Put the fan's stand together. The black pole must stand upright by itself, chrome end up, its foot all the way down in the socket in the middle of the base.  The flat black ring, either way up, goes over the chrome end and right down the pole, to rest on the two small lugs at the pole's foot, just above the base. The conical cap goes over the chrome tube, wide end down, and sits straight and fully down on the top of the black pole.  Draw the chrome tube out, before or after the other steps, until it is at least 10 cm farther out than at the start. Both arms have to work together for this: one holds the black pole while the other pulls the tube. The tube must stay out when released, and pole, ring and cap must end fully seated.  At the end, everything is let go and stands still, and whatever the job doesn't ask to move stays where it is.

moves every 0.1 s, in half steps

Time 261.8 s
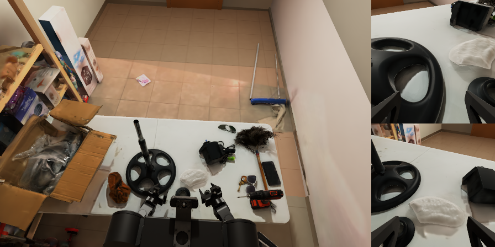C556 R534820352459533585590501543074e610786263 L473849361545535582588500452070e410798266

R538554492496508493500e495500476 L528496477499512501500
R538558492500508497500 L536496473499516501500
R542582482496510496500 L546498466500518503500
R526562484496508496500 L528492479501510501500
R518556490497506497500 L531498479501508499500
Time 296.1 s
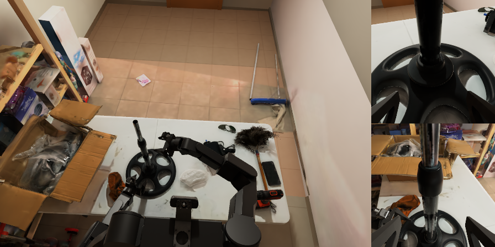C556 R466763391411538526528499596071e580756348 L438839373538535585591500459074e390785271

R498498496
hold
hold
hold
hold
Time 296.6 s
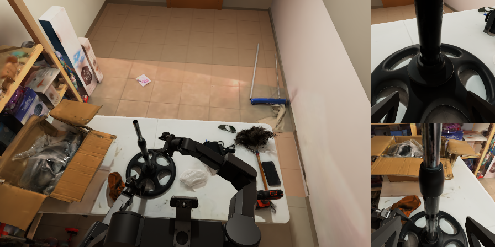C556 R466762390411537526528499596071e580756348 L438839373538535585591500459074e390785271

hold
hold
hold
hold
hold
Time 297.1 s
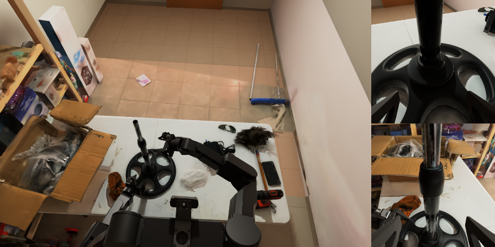C556 R466762390411537526528499596071e580756348 L438839373538535585591500459074e390785271

hold
hold
hold
hold
hold
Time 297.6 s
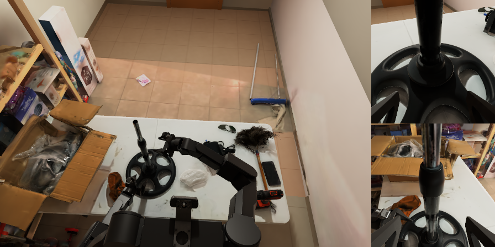C556 R466762390411537526528499596071e580756348 L438839373538535585591500459074e390785271

done
